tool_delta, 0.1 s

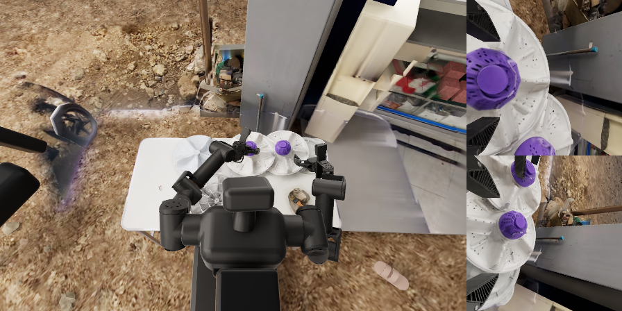R 397 1131 633, -18 58 79, 97 -1 23, 108. L 126 1291 763, 38 73 57, 89 -11 -45, 108. Camera 1383, 2 88 48, 100 -2 0

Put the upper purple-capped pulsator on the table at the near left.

L495499506500500500500
